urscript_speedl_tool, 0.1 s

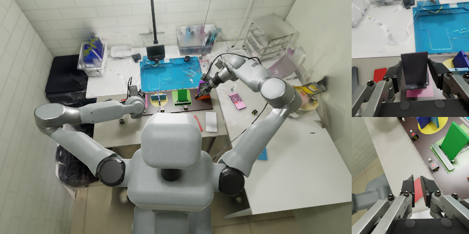R 134 959 687, -61 78 -14, 32 41 85, 15. L -223 1012 757, -12 66 74, 99 1 16, 41. Camera 1140, 1 87 50, 100 -1 0

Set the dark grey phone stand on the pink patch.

speedl(in_tool([0.000, 0.000, 0.000, 0.00, 0.00, 0.00]), a=5) # right
rq_move(213) # right
speedl(in_tool([-0.017, -0.002, 0.013, -0.01, 0.02, 0.00]), a=5) # left
rq_move(255) # left
